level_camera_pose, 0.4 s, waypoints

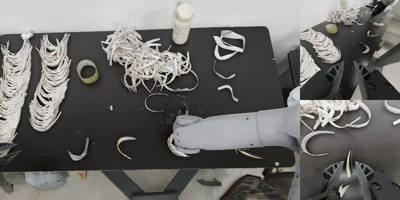R 116 900 244, 4 90 43, 100 -1 -8, 28. L -433 787 105, 55 71 44, 63 0 -78, 25. Camera 925, 0 94 33, 100 0 0
R529725311504590543600499492028 L392697276555571544563500422025

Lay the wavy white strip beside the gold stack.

R529714307504590544600500492029 L392697276555571544562500422025
